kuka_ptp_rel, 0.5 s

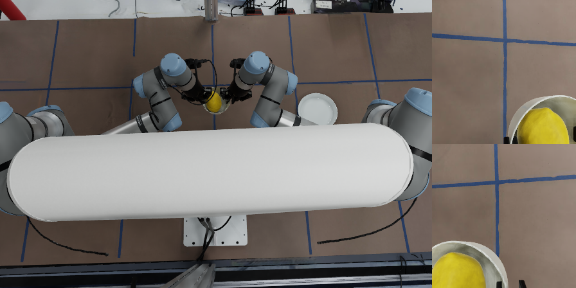R joints 37 -55 106 -86 121 71, 436 -80 167, 0 27 -96, -2 -96 -27, 22. L joints -36 -131 -101 -96 -121 -71, 439 34 173, -1 -28 -96, -2 -96 28, 6. Camera -150 -18 1437, 30 0 -95, -4 -100 -1

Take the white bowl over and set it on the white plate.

R: GRIP(11.6)
L: PTP_REL {A1 -0.01, A2 -0.06, A3 -0.09, A4 0.15, A5 -0.01, A6 0.01}
L: GRIP(0.0)
